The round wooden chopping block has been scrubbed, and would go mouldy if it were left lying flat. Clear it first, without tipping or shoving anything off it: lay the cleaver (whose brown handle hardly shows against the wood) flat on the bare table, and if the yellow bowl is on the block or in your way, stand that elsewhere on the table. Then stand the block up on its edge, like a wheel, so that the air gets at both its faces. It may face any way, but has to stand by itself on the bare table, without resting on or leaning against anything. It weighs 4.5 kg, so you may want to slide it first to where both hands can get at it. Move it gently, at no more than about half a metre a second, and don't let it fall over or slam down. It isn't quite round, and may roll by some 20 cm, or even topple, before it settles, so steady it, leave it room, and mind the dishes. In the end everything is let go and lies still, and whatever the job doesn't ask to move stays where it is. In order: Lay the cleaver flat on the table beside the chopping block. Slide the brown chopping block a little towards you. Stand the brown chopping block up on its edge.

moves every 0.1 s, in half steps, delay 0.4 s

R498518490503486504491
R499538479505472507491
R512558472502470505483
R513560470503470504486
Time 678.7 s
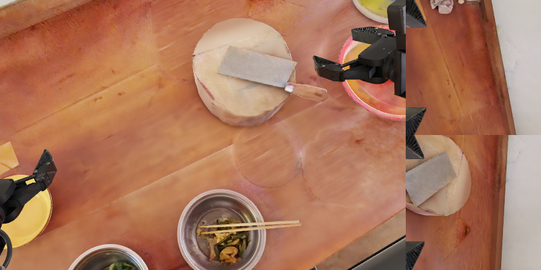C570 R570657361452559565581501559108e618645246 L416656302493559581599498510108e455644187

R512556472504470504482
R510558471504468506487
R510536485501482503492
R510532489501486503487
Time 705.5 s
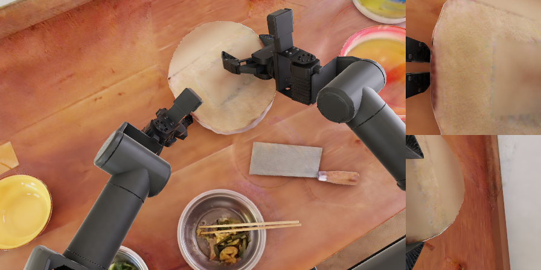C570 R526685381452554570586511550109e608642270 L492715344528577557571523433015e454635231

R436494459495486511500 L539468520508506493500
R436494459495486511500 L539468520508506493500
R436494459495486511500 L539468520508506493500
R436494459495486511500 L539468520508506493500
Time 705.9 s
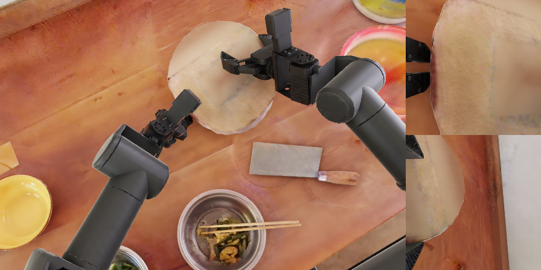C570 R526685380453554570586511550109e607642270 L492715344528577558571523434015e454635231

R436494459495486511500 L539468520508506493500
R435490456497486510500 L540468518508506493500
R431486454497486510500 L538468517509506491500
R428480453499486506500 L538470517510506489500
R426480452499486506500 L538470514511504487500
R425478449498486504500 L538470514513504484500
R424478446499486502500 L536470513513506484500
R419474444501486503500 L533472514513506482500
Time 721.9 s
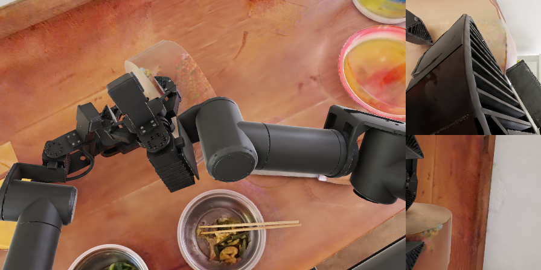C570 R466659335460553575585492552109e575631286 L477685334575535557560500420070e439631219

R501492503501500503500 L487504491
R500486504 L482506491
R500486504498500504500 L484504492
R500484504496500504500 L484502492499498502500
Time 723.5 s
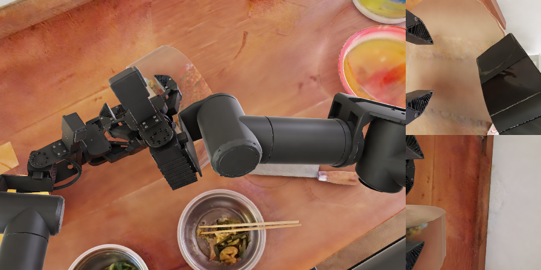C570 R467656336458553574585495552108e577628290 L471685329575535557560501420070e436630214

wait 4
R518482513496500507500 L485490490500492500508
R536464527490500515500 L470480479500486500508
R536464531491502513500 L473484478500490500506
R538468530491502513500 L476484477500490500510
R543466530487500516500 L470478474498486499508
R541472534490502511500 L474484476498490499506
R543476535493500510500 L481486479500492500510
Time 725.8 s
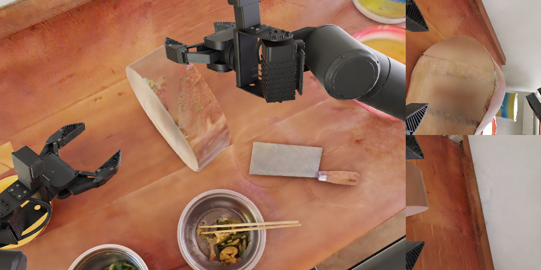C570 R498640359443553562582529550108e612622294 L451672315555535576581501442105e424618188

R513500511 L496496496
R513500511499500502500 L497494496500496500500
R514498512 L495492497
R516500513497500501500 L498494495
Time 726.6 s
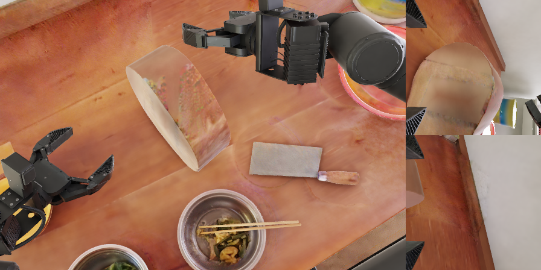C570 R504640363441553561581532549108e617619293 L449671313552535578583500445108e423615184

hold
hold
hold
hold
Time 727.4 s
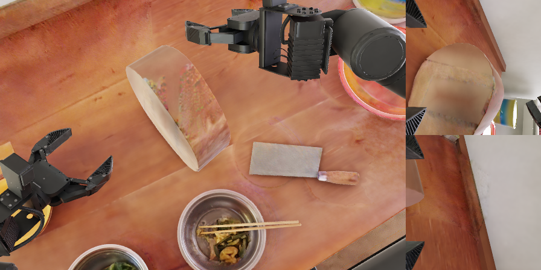C570 R504640364441553561581533549108e617620293 L449671313552535578583500445108e423615184

hold
hold
hold
hold
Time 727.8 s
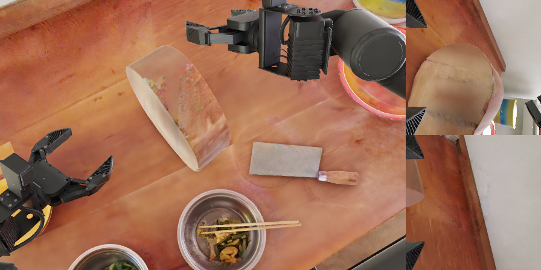C570 R504640364441553561581533549108e617620293 L449671313552535578583500445108e423615184

hold
hold
hold
hold
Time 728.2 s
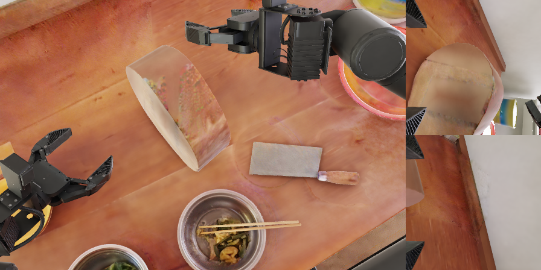C570 R504640364441553561581533549108e617620293 L449671313552535578583500445108e423615184

done
